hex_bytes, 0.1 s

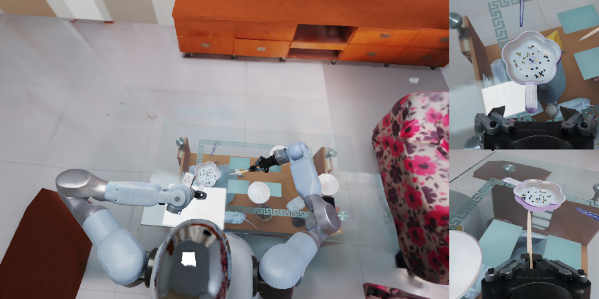R 156 1177 425, -75 65 -12, -21 -7 97, 5. L -119 1104 291, 12 94 32, 93 1 -36, 90. Camera 1226, 2 90 43, 100 -2 0

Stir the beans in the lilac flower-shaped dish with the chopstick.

7927E683781181D828FFF8028067FF800800800203
